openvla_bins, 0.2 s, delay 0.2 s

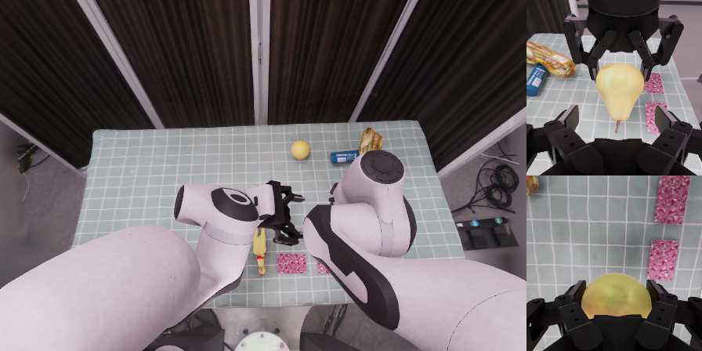R 195 116 764, 1 40 92, 8 91 -40, 67. L 104 106 737, 82 17 55, 9 91 -41, 85. Camera 889, 0 -41 -91

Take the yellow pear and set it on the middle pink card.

128 128 128 128 128 128 82 140 131 136 128 128 128 255
